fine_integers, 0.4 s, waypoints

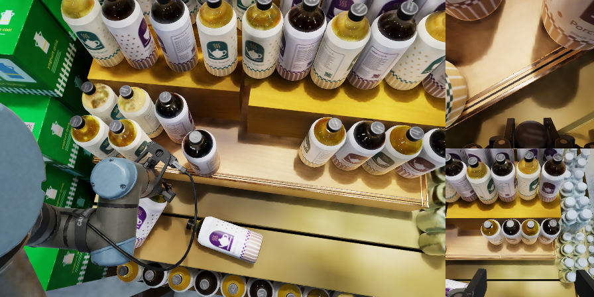R 380 -365 703, 48 1 -88, 0 -100 -2, 88. L 414 197 131, 18 -3 -98, -47 -88 -6, 31. Camera 271 -47 953, 31 11 -95, 15 -99 -6
37953,-36484,70317,-30300,132,-7742,8753,41399,19671,13100,-30139,7667,-2919,3137

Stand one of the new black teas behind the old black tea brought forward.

37954,-36483,70319,-30300,131,-7742,8760,38577,21052,29142,-31109,6153,-5436,3
